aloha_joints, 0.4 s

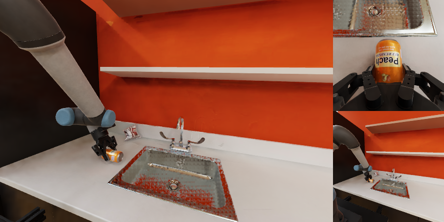R joints -170 -63 112 -133 -121 102, 514 99 29, 0 -53 -85, -100 0 0, 53. Camera 19 -328 385, 95 26 -17, 27 -96 5
[-2.962, -1.097, 1.962, -2.321, -2.117, 1.785, 0.62]

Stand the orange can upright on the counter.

[-3.019, -1.171, 1.980, -2.321, -1.984, 1.708, 0.15]
